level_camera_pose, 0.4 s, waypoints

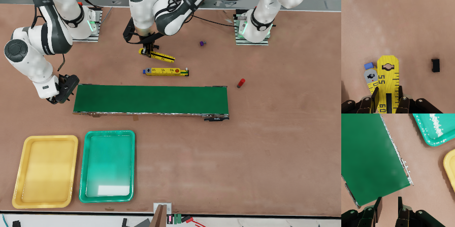R -462 875 376, 0 100 -1, -44 0 -90, 30. L -97 915 640, 3 100 0, 31 -1 95, 34. Camera 1036, 1 95 32, 100 -1 0
R384719344500600499456500410030 L476729410503600500531499595034

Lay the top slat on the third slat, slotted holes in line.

L481731394501600500508500600000
